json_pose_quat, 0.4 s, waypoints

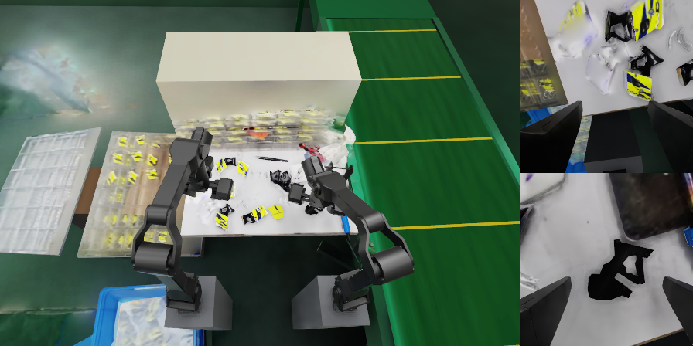R 295 -172 42, 21 -10 -97, -32 -95 3, 79. L 285 194 133, -2 1 -100, -18 -98 0, 56. Camera -87 34 933, 49 -2 -87, -1 -100 1
{"right": {"position": [0.295, -0.172, 0.042], "rotation": [0.033, 0.980, -0.160, 0.111], "gripper": 0.079}, "left": {"position": [0.285, 0.194, 0.133], "rotation": [0.003, -0.996, 0.090, 0.013], "gripper": 0.056}}

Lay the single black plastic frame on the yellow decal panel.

{"right": {"position": [0.295, -0.173, 0.014], "rotation": [0.034, 0.980, -0.160, 0.111], "gripper": 0.075}, "left": {"rotation": [0.003, -0.996, 0.089, 0.013], "gripper": 0.057}}
